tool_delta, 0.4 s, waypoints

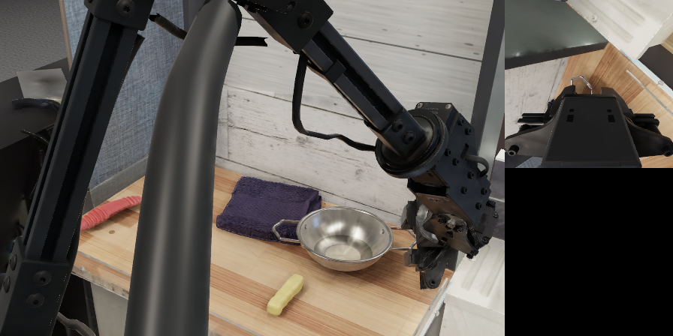R 156 359 491, 2 72 69, -2 69 -72, 27. Camera 409, 0 49 87, 100 0 0

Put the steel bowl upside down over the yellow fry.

R503501518500499499501
